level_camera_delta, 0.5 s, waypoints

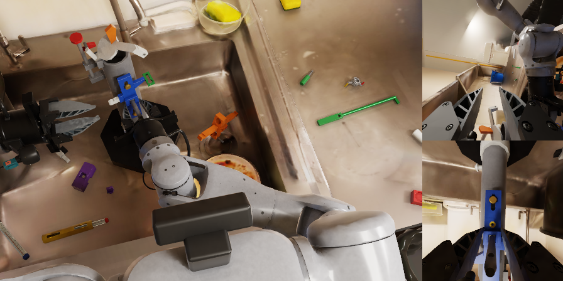R -178 871 516, -45 25 86, -89 1 -46, 30. L -214 682 392, 96 -1 27, 6 98 -17, 29. Camera 1115, 0 90 44, 100 0 0

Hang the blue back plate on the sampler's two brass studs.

R501507501500500500470 L500500500500500500501
